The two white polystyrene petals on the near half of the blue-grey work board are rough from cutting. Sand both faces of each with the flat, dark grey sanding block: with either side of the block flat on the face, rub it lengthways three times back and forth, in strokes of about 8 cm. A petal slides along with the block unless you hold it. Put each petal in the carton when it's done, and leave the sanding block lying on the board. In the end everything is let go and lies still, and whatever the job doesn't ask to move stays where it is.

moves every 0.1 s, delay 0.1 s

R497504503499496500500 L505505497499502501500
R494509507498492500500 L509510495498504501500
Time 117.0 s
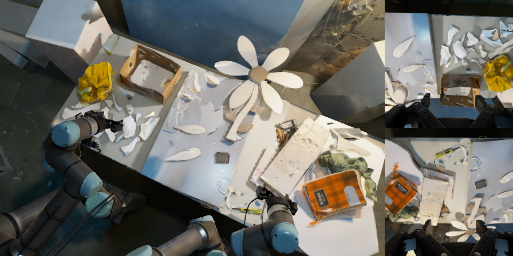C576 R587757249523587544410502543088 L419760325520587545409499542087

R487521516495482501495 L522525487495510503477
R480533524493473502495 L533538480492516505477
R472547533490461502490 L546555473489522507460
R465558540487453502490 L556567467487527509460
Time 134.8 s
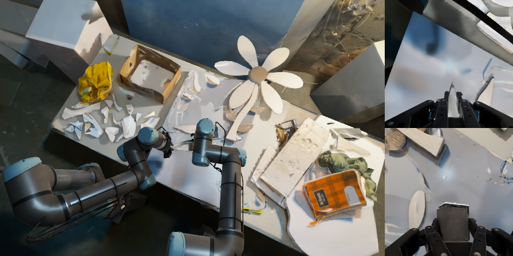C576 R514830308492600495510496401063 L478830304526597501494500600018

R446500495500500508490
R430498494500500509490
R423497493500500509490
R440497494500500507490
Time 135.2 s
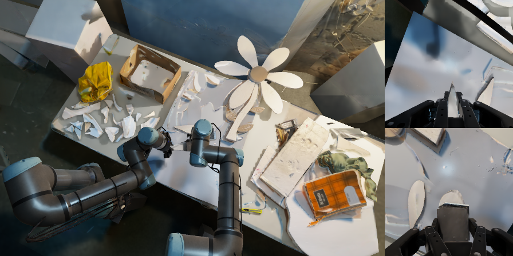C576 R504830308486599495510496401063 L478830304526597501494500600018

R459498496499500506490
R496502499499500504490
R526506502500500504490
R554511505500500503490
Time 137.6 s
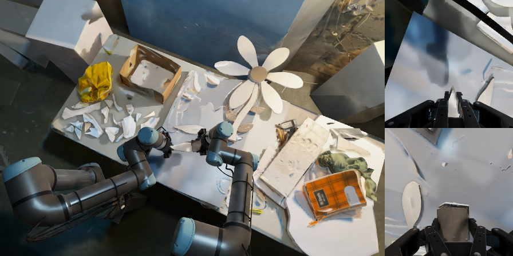C576 R512840308463592493511497401063 L478830304526597501494500600018

R448484495500500508490
R436478494499500509490
R432475494499500509490
R450481495499500507490
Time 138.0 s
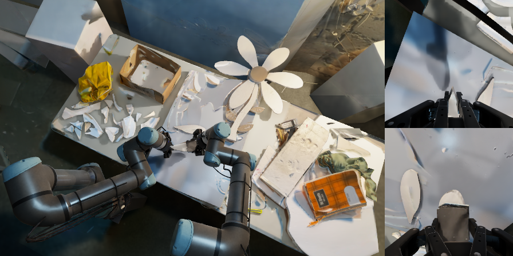C576 R503837307457590493511497401063 L478830304526597501494500600018

R468487497500500505490
R483492499500500503490
R492495500
R496497500
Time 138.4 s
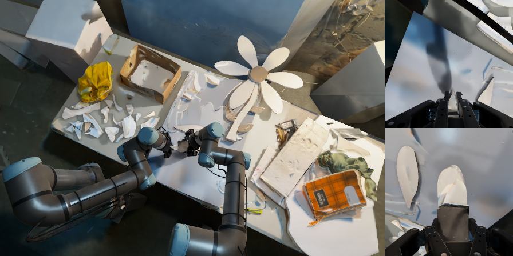C576 R494834306453588493511497401063 L478830304526597501494500600018

R498498500
R499498500
R500498500
hold
hold
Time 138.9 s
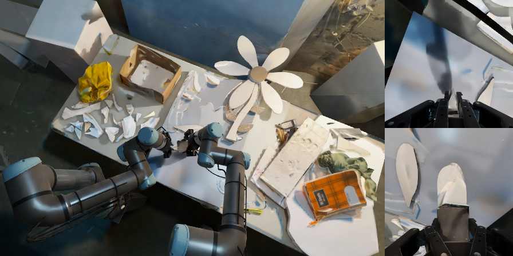C576 R493834306452588492511497401063 L478830304526597501494500600018

R514506502
R527514503500500501490
R544524504
R556534505500500503490
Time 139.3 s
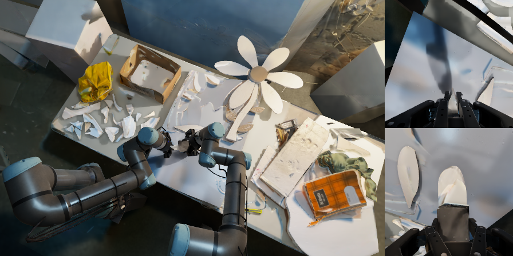C576 R495834307452587493511498401063 L478830304526597501494500600018

R555537504500500503490
R551536503500500503490
R539521502 L500499500500499500490
R529506501 L500499500500498500490
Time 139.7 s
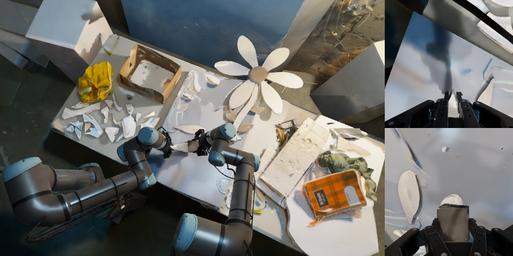C576 R508842308450586493511498401063 L478830304526597501494500600018

R526482501499500502490 L501496500498493499490
R525462501499500503490 L502494500497488499490
R528440501499500506490 L503488501492475497490
R529425501499501510490 L505482501489464496490
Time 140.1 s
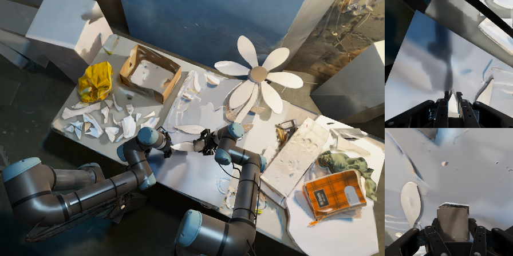C576 R515839308449585492511498401063 L478829304527596502489501599018

R529416501498501514490 L506475502483449494490
R529411501498502517490 L508469503479437492490
R527410501498502520490 L509464503474429489490
R525411501498503521490 L510461503470424487490
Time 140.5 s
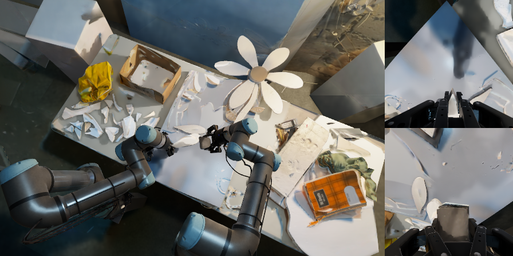C576 R522820309440580492510497401063 L480824305531595501453514587017

R520417501498503522490 L511457503463423483490
R515424501498503522490 L512455503459424479490
R509434500497503523490 L513452504454425474490
R503442500497503523490 L513451504451426471490
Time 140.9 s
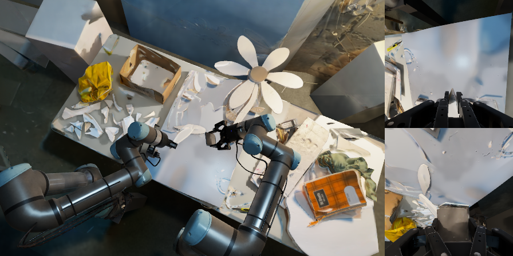C576 R527799309427567492509497400063 L483814305544590499416542535017

R498450500497503522490 L512451504448430469490
R494455500497502522490 L512450504446433467490
R484468500498502518490 L512450503442441466490
R475478499498502516490 L512449503438447464490
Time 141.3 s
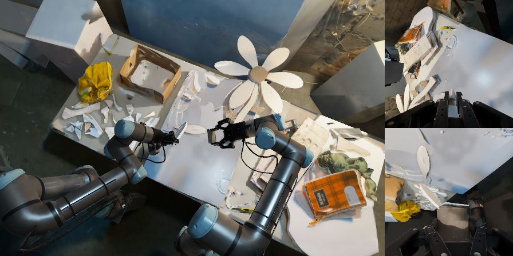C576 R526786309415552492507496400063 L486802307567574498430562465017

R462495498499501511490 L511450503435455461490
R450509497499501507490 L511449503432461458490
R445519496499501504490 L509452502435467458490
R443523496 L508455502438471459490
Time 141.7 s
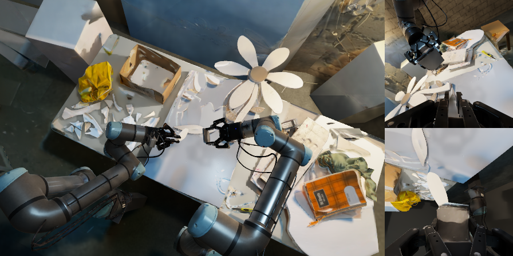C576 R518783309410543492506496400063 L490790308587549499472548417017

R453521496 L505463500448477465490
R462518497 L503470499457482471490
R475512498 L501480499470488479490
R485508498 L500489498481493487490
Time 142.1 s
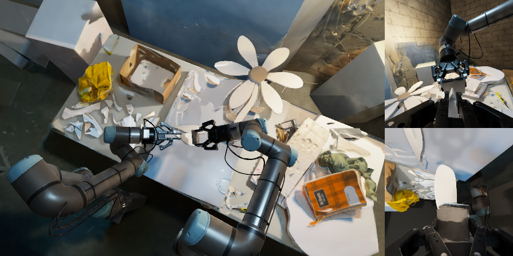C576 R506788308410542493506496400063 L491781309597522503501513401017

R492505499 L500495499490497493490
R496503499 L500499499495498497490
R498502500
R499502500
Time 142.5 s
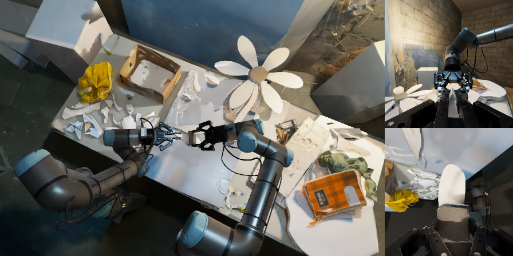C576 R504789308410542493506496400063 L492778308599514505505501400017

L500502500
hold
hold
hold
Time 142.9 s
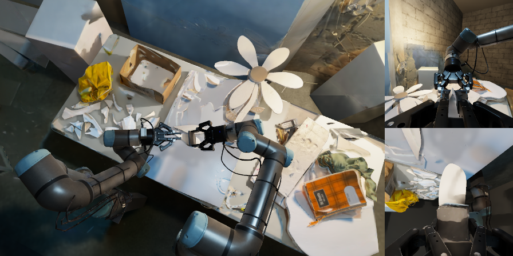C576 R503789307410542493506496400063 L492779308599514506506500400017

hold
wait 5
R493503499
R487507499
R484509499
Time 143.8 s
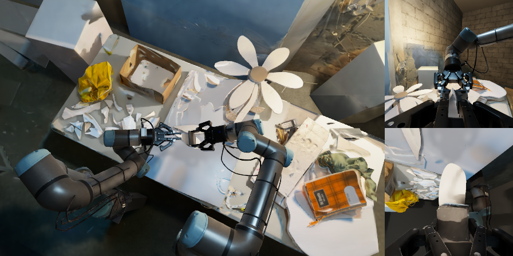C576 R503790308410542493506496400063 L492779308599515506506500400017

R482509499
R486506499
R489504499
R499516499500500501490
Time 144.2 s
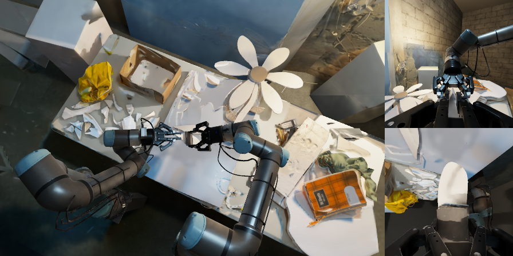C576 R500792307410542493506495400063 L492779308599514506506500400017

R507528498
R518548498500499502490
R526565498
R526565498500500503490
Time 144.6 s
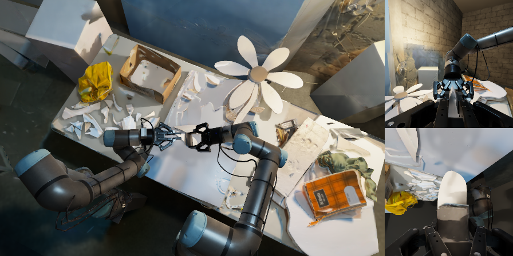C576 R501798307409541493506495400063 L492779308599514506506500400017

R523561498500500503490
R510534499500500504490
R499510499500500504490
R485477500500500506490
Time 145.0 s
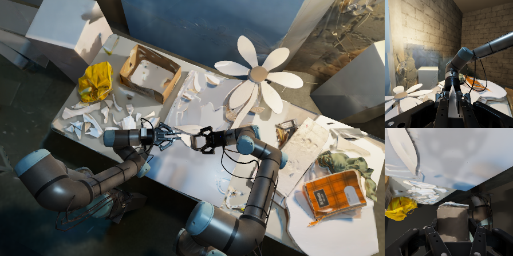C576 R506812307408539492506496400063 L492779308599514506506500400017

R474452500500500508490
R468436501500500509490
R466428501500500509490
R473443501500500507490
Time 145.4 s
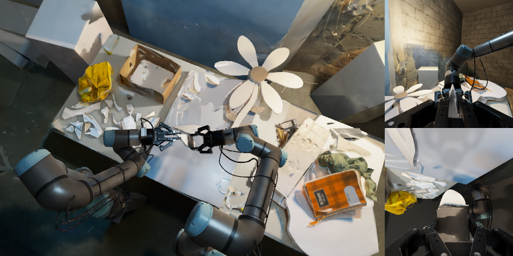C576 R501804307406533492507495400063 L492779308599514506506500400017

R482461501500500505490
R495495500500500504490
R506524499500500504490
R513551499500500503490
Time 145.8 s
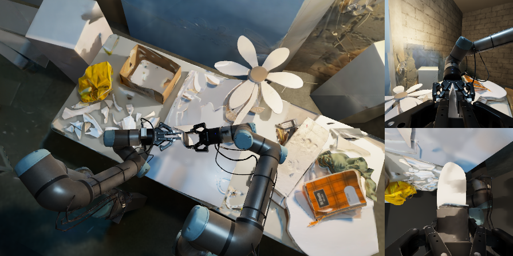C576 R496794307404528492507495400063 L492779308599514506506500400017

R518572498500500503490
R517571498500500503490
R515565497500500503490
R506536498500500504490
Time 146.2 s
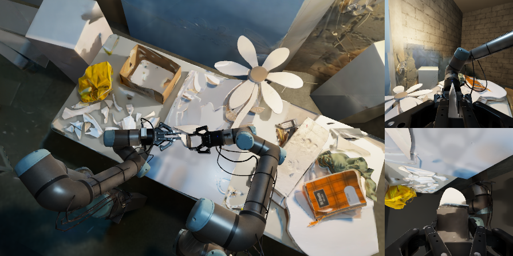C576 R500808307404526492507496400063 L492779308599514506506500400017

R498509498500500504490
R488475500500500506490
R481448501500500508490
R478432502500500509490
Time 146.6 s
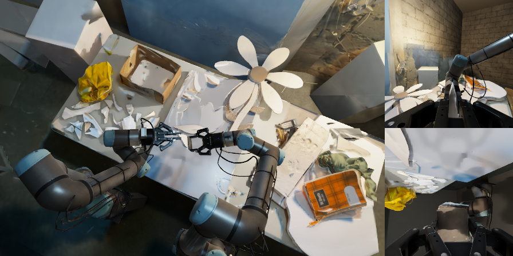C576 R500812306403522492507495400063 L492779308599514506506500400017

R477424502500500509490
R482440501500500507490
R488459500500500505490
R496494499500500504490
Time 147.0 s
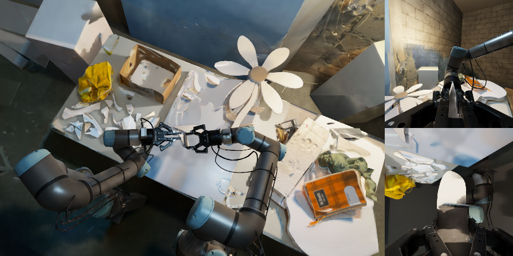C576 R495797307401515492508496400063 L492779308599514506506500400017

R502525499500500503490
R505553498500500503490
R507574498500500503490
R506572497500500503490
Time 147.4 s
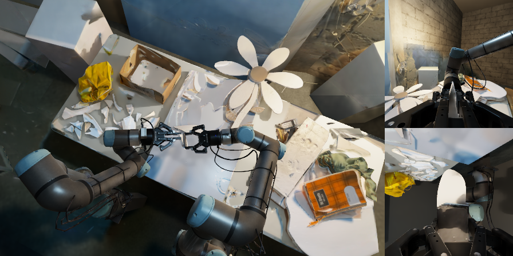C576 R495800307401512492508496400063 L492779308599514506506500400017

R504566497500500503490
R500536498500500504490
R496509499500500504490
R493473500500500506490
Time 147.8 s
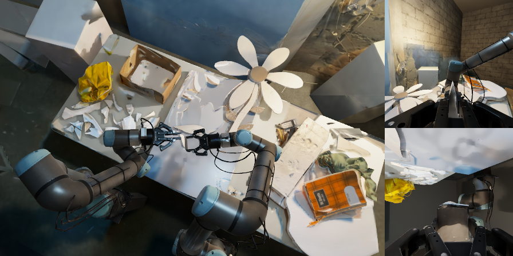C576 R496815306401509492508496400063 L492779308599514506506500400017

R490446501500500508490
R489433502500500509490
R489427502500500509490
R492445502500500507490
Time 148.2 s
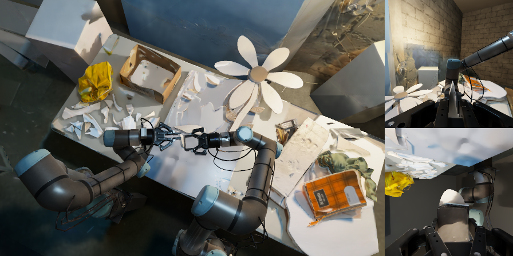C576 R494806306400503492508496400063 L492779308599514506506500400017

R494464501500500505490
R496480500500500503490
R498490500
R499495500
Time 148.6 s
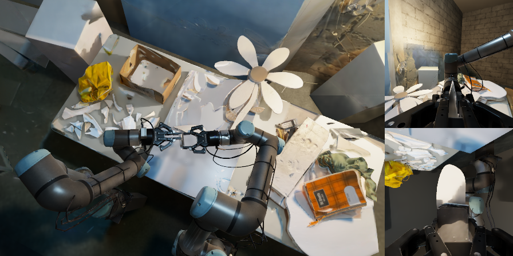C576 R492795307400498492508496400063 L492779308599514506506500400016

R499497500
hold
hold
R500514500
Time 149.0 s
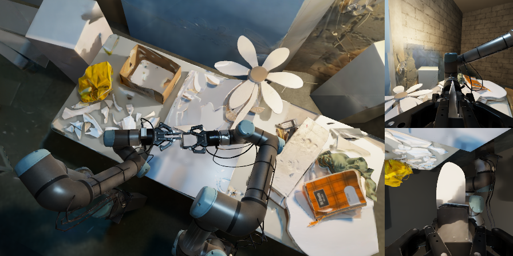C576 R492795307400497492508496400063 L492779308599514506506500400016

R500530499500500501490
R498549498
R497565497500500503490
R496566497500500503490
R495562497500500503490
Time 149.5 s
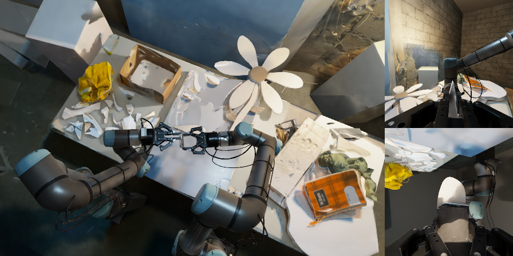C576 R492804307400496492508496400063 L492779308599514506506500400016

R503546498
R510531499
R524518498500500497490 L499501503501501502490
R537510497500500493490 L498501507501502504490
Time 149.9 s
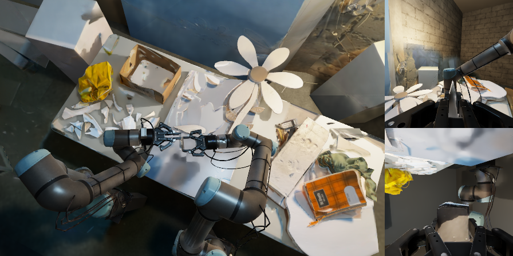C576 R492816306400495492508497400063 L492779308599514506506500400016

R544504493501500484490 L495503517503504509490
R547500489502500476490 L492503526504506513490
R545497484502500467490 L489505536506508519490
R541495481503500460490 L486506544507509523490
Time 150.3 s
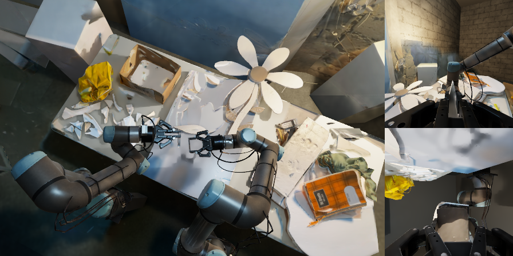C576 R501817305401505491509497400063 L491780312598521503503502400016

R539494479503501456490 L483508551508511526490
R537493479504501454490 L481508556509512528490
R537493479504502453490 L477511565509513530490
R537492479504502452490 L475513572510514532490
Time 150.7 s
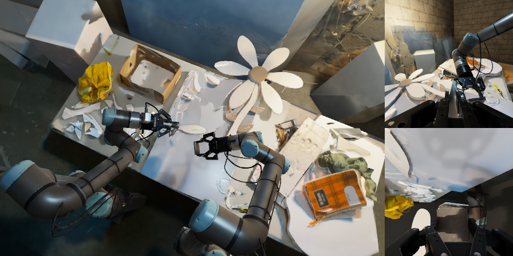C576 R510816300408539491509497400063 L488783324591542498494508401016

R537492478504502452490 L471515582511515535490
R537491478504501452490 L468519589511516537490
R537490478504501452490 L466520594511516539490
R537490478504501452490 L465521598511517540490
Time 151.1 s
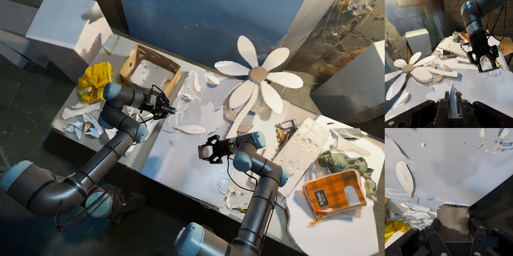C576 R519814294431572493507497400063 L482787344575566493479513403016

R537489478504501452490 L464522599511517540490
R537489478505501453490 L464523601511517539490
R535489480505501456490 L465527600511516537490
R533489481504501459490 L465531600510515535490
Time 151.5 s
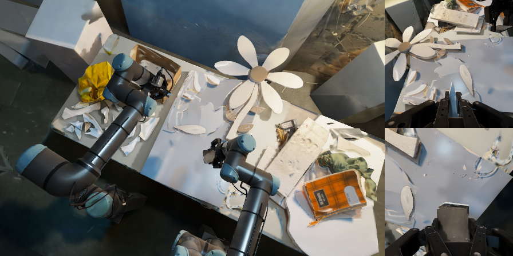C576 R527811289464593496507498400063 L474792368548587492462512408016

R527491485504501467490 L467537598509513532490
R521492488503501474490 L468542597508512529490
R514495493502500483490 L469548593507511526490
R509497496501500490490 L471553589507510524490
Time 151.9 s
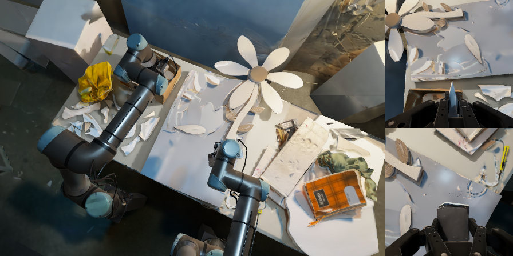C576 R534809285493600499506500400063 L466801391521598495449507414016

R505499498501500494490 L475563575506508519490
R503500499500500497490 L479572562505506516490
L485583542503504511490
L491591527502503507490
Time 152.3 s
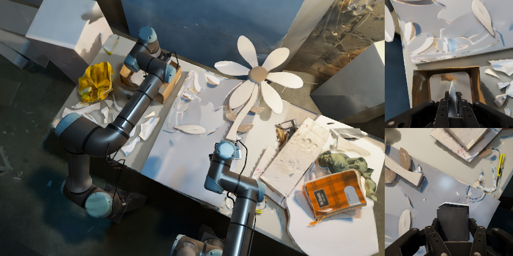C576 R536808284500600500506500400063 L460815410504600499443501418016

L494591515501501504490
L496589507
L497576503
L498563501
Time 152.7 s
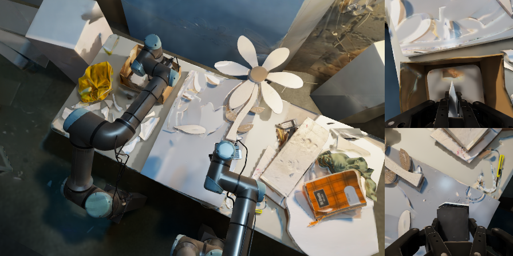C576 R536808284500600500506500400063 L459836415500600500441500419016

L498547501
L498534500
L498521500500500500525
L498513500500500500525
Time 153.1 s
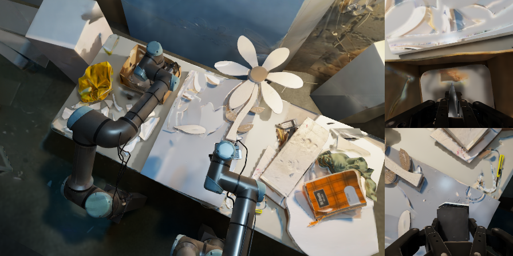C576 R536808284500600500506500400063 L459848415500600500441500419016

L498507500500500500525
L499504500500500500525
L499503500500500500518
L499502500
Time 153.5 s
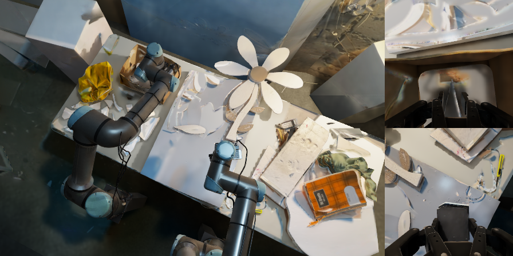C576 R536809284500600500506500400063 L458851415500600500441500419040

hold
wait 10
L500492500
L500485501
L500465501
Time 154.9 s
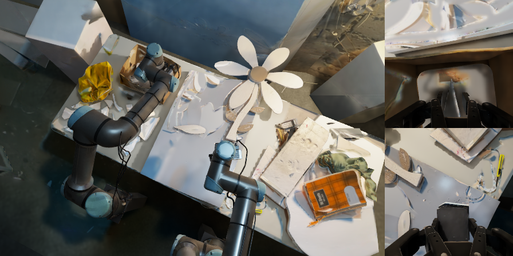C576 R536809284500600500506500400063 L458851415499600500441500419042

L501445501
L502426496501504500500
L504412491500508500500
L509414476500521500500
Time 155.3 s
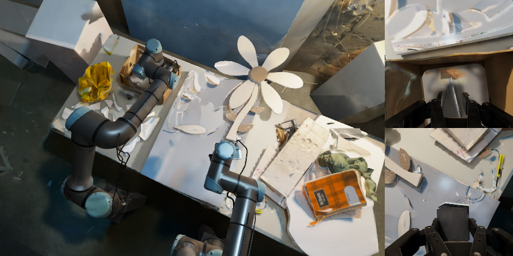C576 R536809284500600500506500400063 L458841415499600500441499420042

L513419462500532500500
L519438444501550500500
L523455431501563499500
L526475421500575500500
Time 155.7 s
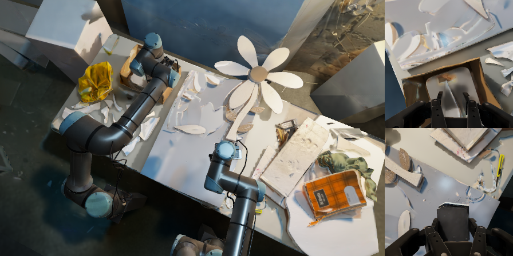C576 R536809284500600500506500400063 L461822407499600500423499437042

L527488416500582500500
L528501414500586500500
L528510413500588500500
L528522413500589499500
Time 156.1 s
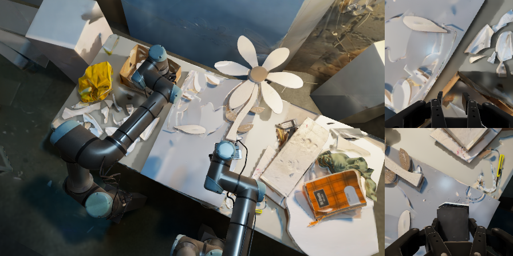C576 R536809284500600500506500400063 L468818387499600500400499497042

L528530413500589499500
L528540414500588499500
L527547416500587499500
L526557421500581499500
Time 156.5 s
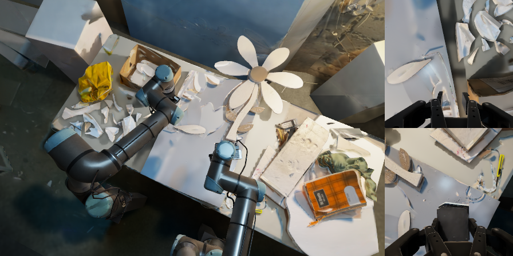C576 R536809284500600500506500400063 L475825367500600500425500566042

L524566425499576499500
L520570435498565499500
L517572444498556499500
L513561457498542499500
